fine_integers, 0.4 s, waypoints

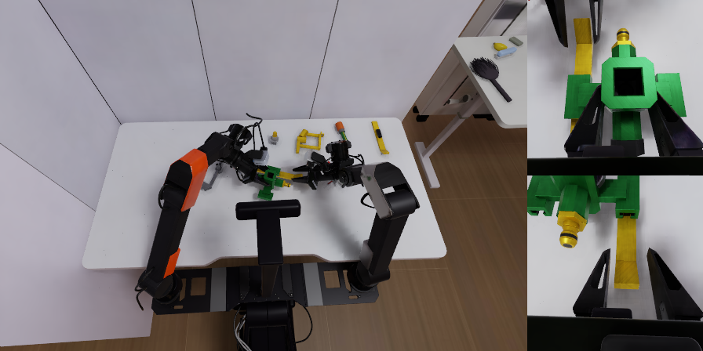R 338 -122 55, 23 83 -50, 95 -29 -5, 37. L 312 -27 78, -27 -76 -59, -95 32 2, 40. Camera -144 24 921, 49 -3 -87, -5 -100 1
33783,-12168,5510,-18573,-13281,-10229,3738,31160,-2695,7752,13433,-18529,6586,3994

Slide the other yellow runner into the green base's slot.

36079,-19828,9720,-21535,-11408,-10396,3710,31203,-2695,7717,13484,-18516,6625,0
